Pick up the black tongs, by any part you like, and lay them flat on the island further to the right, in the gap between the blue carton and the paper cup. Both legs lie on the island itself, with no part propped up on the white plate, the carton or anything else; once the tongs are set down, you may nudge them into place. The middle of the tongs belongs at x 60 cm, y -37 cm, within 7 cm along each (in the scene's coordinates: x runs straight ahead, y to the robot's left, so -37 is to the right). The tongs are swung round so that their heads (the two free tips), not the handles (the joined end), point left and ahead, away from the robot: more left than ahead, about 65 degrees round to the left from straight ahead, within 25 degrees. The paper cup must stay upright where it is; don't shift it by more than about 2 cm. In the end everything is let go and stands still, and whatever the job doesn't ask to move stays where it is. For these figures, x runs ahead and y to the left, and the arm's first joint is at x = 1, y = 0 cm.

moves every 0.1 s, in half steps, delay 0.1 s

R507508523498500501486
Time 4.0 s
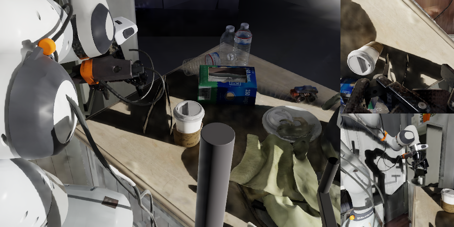C539 R467657460521597514403520511087e442566335

R515518548498500504486
R529530591495500507490
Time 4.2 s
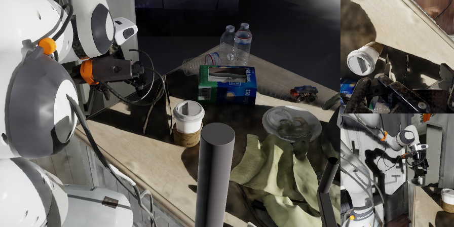C539 R467658461521597513403519511079e442566336

R540540629494498511500
R549550655490498513500
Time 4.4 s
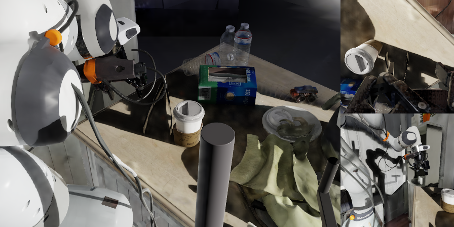C539 R468660465520597513402518511073e443565342

R553556668489498515500
R552560674489498515500
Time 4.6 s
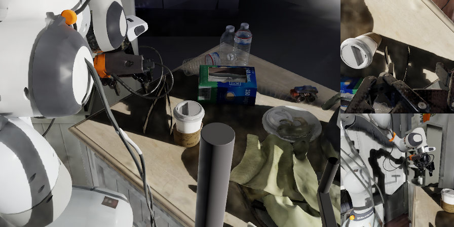C539 R472664477516598511402515511074e446563357

R551558678489498515500
R551556678492496515500
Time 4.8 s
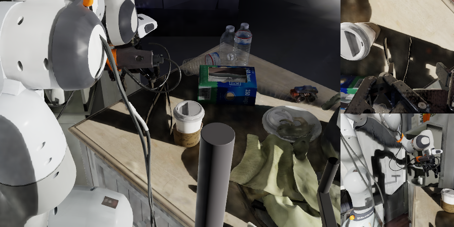C539 R475667485514599509401513510074e448564368

R551554675492496515500
R553552671489498515500
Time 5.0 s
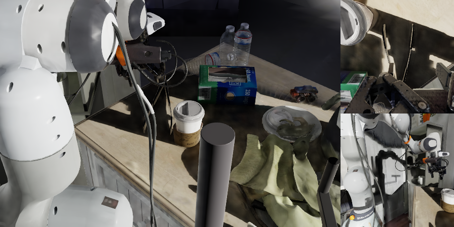C539 R478672497511599507401510509074e450567381

R551550667489498515500
R547544655489498515500
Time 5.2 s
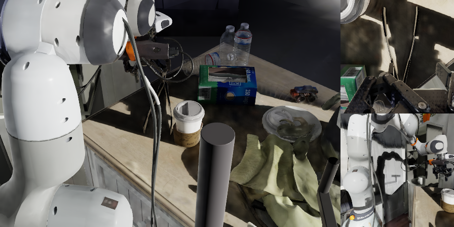C539 R482676508508600505401507509074e453571393

R542540643490496513500
R531530616492496512500
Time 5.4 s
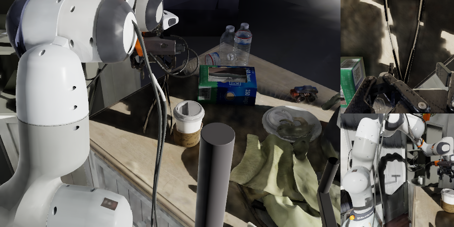C539 R486681520504600502400504509074e456580406

R522520592494496511500
R511506562497498508500
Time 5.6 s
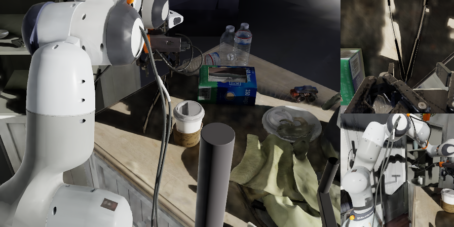C539 R488683525503600501400503508074e457584412

R504496539498498507500
R498490523500498506500
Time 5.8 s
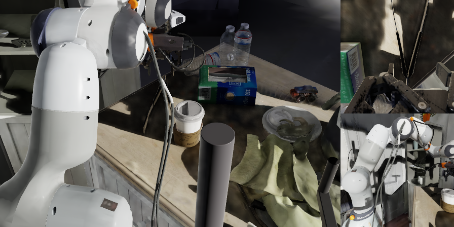C539 R489685529503600500400503508074e458588416

R496486514500498506500
R497488508500498506500
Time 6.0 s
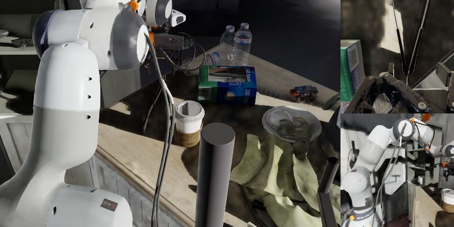C539 R489685531503600500400503508074e458590417

R497490505500498506500
R497492505500498506500
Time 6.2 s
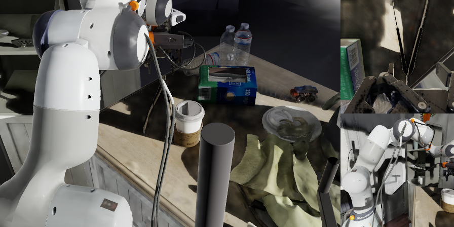C539 R489684531503600500400503508074e458590417

R497492505500498506500
R497492505500498506500
R497492505500498506500
R497492505500498506500
